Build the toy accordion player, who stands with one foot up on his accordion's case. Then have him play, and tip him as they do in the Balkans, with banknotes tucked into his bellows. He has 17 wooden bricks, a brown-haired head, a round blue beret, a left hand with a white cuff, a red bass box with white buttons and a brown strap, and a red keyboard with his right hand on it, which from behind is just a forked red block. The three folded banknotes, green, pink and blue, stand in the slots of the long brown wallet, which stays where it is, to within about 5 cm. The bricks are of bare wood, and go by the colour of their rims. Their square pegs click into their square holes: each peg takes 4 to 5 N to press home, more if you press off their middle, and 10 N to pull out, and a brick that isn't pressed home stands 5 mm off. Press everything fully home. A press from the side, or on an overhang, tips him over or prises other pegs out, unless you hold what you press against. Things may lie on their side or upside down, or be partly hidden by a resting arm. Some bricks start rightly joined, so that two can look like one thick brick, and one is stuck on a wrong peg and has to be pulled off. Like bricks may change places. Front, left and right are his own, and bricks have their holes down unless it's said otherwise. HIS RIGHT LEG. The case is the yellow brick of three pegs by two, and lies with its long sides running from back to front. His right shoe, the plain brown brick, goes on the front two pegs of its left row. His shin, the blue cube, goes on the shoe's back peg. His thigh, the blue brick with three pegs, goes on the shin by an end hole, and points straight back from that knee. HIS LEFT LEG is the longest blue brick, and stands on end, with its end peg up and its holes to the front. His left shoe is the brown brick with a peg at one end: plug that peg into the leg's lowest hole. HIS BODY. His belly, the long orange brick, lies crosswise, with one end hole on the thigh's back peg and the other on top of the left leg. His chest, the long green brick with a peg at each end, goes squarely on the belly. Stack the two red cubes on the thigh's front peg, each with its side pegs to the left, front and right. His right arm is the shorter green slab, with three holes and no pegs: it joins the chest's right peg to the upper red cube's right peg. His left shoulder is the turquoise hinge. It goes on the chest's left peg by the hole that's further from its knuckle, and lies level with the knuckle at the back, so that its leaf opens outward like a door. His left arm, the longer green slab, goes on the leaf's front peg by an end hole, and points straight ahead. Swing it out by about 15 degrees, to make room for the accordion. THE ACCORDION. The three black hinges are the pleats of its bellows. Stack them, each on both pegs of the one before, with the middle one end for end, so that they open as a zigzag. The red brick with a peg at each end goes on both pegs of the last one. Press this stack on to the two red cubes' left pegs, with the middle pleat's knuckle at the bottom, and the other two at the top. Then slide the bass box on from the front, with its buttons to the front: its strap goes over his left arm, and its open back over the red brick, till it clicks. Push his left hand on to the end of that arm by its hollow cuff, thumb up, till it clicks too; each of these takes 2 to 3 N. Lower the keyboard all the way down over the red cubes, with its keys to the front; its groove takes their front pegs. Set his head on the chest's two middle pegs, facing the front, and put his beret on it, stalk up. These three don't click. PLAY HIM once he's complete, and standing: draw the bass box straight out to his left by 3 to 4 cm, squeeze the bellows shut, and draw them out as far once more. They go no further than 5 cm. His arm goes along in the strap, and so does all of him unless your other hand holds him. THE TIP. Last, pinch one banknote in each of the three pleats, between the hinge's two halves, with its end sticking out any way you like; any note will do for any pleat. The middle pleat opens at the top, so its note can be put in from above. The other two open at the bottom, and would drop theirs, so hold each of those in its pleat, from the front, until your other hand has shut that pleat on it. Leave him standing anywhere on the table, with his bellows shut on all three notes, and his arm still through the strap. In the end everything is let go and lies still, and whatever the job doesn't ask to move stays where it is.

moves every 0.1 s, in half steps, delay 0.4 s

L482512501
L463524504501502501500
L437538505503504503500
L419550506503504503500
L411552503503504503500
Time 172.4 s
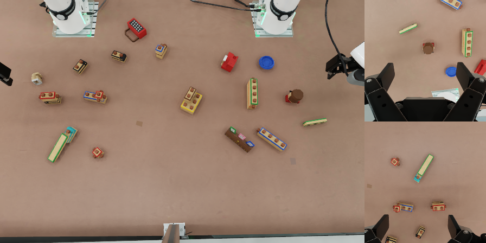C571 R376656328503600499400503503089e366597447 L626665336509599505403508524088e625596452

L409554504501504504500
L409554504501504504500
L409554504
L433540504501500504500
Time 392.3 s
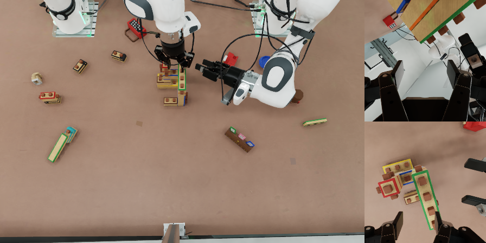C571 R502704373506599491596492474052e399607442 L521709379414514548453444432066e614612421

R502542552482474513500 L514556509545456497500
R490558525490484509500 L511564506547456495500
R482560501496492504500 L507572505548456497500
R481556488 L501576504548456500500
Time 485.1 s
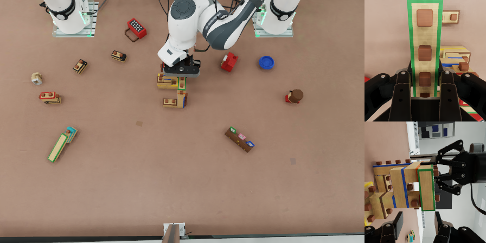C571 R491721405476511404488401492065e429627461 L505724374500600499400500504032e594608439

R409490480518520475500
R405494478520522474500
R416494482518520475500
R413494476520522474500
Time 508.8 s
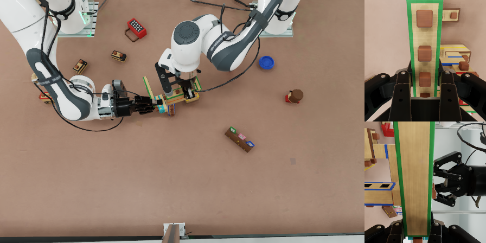C571 R487720341600500509500400499032e380629404 L508724354502600500467501594032e594616426

L492500500
L492500500
L492500500
R500500497 L492500500
L492500500
L492500500
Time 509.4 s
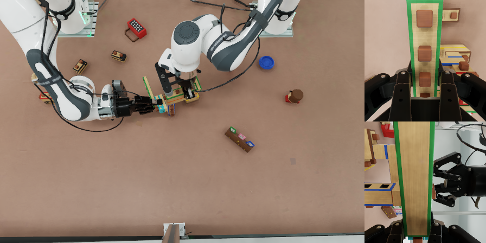C571 R487720341600499510499400499032e380630403 L508724354502600500467501594032e594616426

L492500500
L492500500
L492500500
L492500500
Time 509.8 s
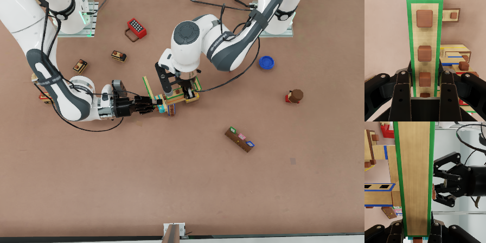C571 R487720341600500510500400499032e380630403 L508724354502600500467501594032e594616426

L492500500
L492500500
L492500500
R503500500 L492500500
R507500502 L492500500
R511500503499502501490 L492500500
R515500505 L492500500
R517500506 L492500500
R519500507 L492500500
R519500507 L492500500
R519500507 L492500500
R519500507 L492500500
R519500507 L492500500
R519500507 L490500498
R519500507 L490500498
R519500507 L490500498
R519500507 L490500498
R519500507 L490500498
R519500507 L490500498
R517500506 L487500498
R514498506 L485500498498498504490
R514498506 L485500498
R514498506 L485500498
R514498506 L485500498
R514498506 L485500498
R514498506 L485500498
R514496506 L485500498
R514496506 L485500498
R514496506 L486500496
R514496506 L486500496
R514496506 L485500498
R514498506 L485500498
R514498506 L485500498
R515498508 L485500498
R518498508 L485500498
R518498508 L487500498
R518498508 L490500498
R517498509 L490500498
R517498509 L490500498
R517498509 L490500498
R517498509 L490500498
R517498509 L490500498
R517498509 L490500498
R517498509 L490500498
R517498509 L490500498
R511498506 L490500498
R506498503 L490500498
R503498503 L490500498
R499500501 L490500498
L490500498
R497500500 L490500498
L490500498
R499500501 L490500498
L490500498
L490500498
L490500498
L490500498
L490500498
L490500498
L490500498
L490500498
R503498503 L490500498
R507498505 L490500498
R511498506 L490500498
R514498506 L490500498
R515498508 L490500498
R518498508 L490500498
R518498508 L490500498
R517498509 L489500499
R517500509 L489500499
R517498509 L489500499
R517498509 L489500499
R517498509 L489500499
R517498509 L489500499
R517498509 L489500499
R517498509 L489500499
R517498509 L489500499
R515498511 L487500498
R514496509 L485502495
R514494512 L486502494
R514494512 L488504492
R513492515501500499490 L489504491
R515490516 L491506490
R513490518 L492506488497496503490
R515488519 L494508487
R515488519 L495508486
R513486520500496497490 L495508486
